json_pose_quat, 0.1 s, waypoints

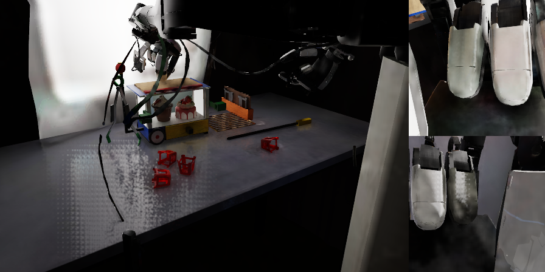R 369 -223 212, 97 26 -1, 1 -1 100, 26, tips 41 96 68, 43 43 73, 27 74 5, 41 73 -7, 56 69 -19. L 637 33 163, -31 -22 -93, 57 -82 0, 0, tips 35 -86 69, 35 -59 71, 19 -74 13, 33 -75 -3, 47 -74 -14. Camera -288 583 412, 73 -56 -38, -61 -79 0
{"right": {"position": [0.369, -0.223, 0.212], "rotation": [0.427, 0.436, 0.561, 0.559], "gripper": 0.026, "thumb": [0.041, 0.096, 0.068], "index": [0.043, 0.043, 0.073], "middle": [0.027, 0.074, 0.005], "ring": [0.041, 0.073, -0.007], "little": [0.056, 0.069, -0.019]}, "left": {"position": [0.637, 0.033, 0.163], "rotation": [0.058, 0.937, 0.292, -0.182], "gripper": 0.000, "thumb": [0.035, -0.086, 0.069], "index": [0.035, -0.059, 0.071], "middle": [0.019, -0.074, 0.013], "ring": [0.033, -0.075, -0.003], "little": [0.047, -0.074, -0.014]}}

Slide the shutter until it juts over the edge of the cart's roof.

{"right": {"rotation": [0.426, 0.435, 0.562, 0.559], "gripper": 0.023, "index": [0.043, 0.044, 0.073]}, "left": {"position": [0.635, 0.031, 0.157], "rotation": [0.059, 0.937, 0.291, -0.183]}}
